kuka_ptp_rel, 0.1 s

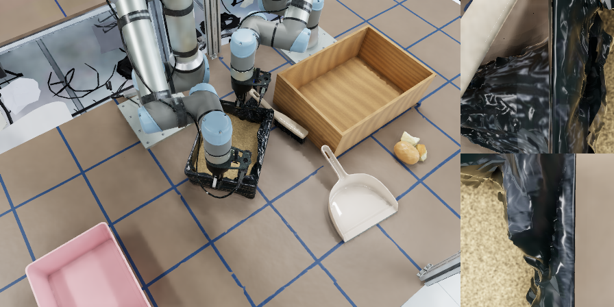R joints 73 -91 129 -128 -91 -59, 421 -365 80, -2 1 -100, 66 -75 -2, 7. L joints -143 -106 -111 -53 90 -95, 213 -127 81, 0 1 -100, 66 -75 -1, 7. Camera 872 -635 1098, -43 30 -85, 57 82 0

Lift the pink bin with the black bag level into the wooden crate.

R: PTP_REL {A1 -0.16, A2 0.13, A3 -0.85, A4 0.83, A5 -0.04, A6 -0.81}
R: GRIP(0.1)
L: PTP_REL {A1 -0.21, A2 -0.30, A3 1.05, A4 -0.85, A5 -0.05, A6 -0.85}
L: GRIP(0.0)
